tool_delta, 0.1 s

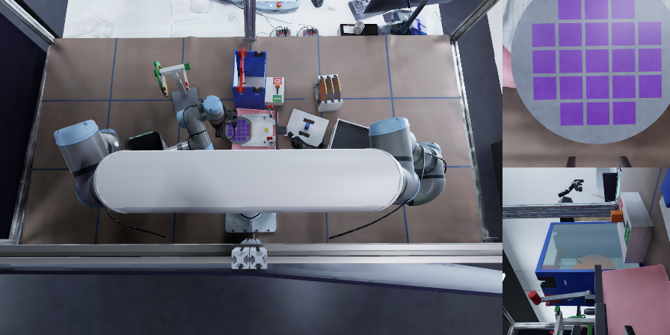R 183 1497 493, -64 0 77, -1 100 0, 43. L -172 1489 522, 0 100 0, 0 0 -100, 42. Camera 1607, -1 98 21, 100 1 0

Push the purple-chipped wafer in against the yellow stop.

R500500500500500500499 L507500501500500500501
